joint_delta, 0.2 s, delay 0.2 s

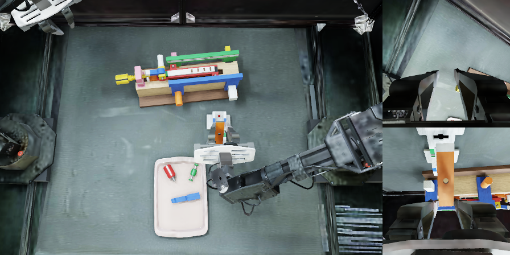R joints 20 17 22 -52 80 -45, 49 -106 119, 82 4 -57, -3 100 3, 24. L joints 58 -9 14 0 79 -63, 274 296 228, 9 -6 -99, 50 -86 9, 22. Camera -180 -17 993, 25 -1 -97, 1 -100 1

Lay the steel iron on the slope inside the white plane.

R494489551440496604476 L500500500500500500499
